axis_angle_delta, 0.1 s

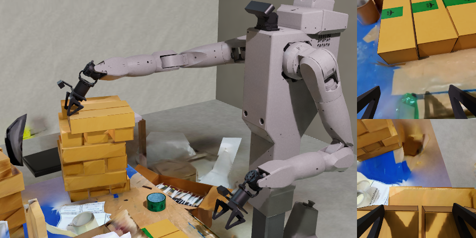R 871 -397 441, 58 -7 -81, -13 -99 0, 89. L 473 270 126, 77 7 -63, -2 -99 -13, 89. Base. Head -8 46. Camera 1269 1439 1060, -43 -83 -34, -89 46 0

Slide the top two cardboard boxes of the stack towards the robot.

right position: 2.6 -1.0 1.2; rotation: -0.15 -0.82 -0.55 2.2
left position: 0.0 0.0 0.0; gripper: 8.9
base: 0.0 0.0 0.0
